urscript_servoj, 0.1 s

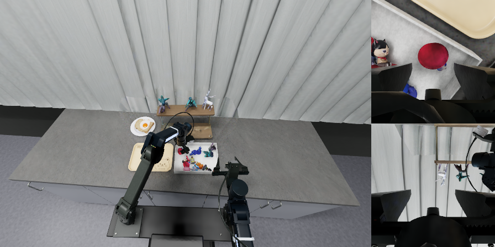R joints 1 4 3 -3 -1 0, 244 -236 276, 100 3 -6, -3 100 -1, 84. L joints -30 147 117 -57 -2 32, 429 11 47, 2 1 -100, 87 49 2, 64. Camera -107 -34 987, 63 2 -77, 2 -100 0
servoj([0.0249, 0.0749, 0.0513, -0.0495, -0.0223, 0.0006]) # right
rq_move(0) # right
servoj([-0.5300, 2.5635, 2.0426, -0.9920, -0.0431, 0.5569]) # left
rq_move(60) # left

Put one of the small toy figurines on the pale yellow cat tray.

servoj([-0.5245, 2.5996, 2.0286, -0.9447, -0.0327, 0.5628]) # left
rq_move(56) # left
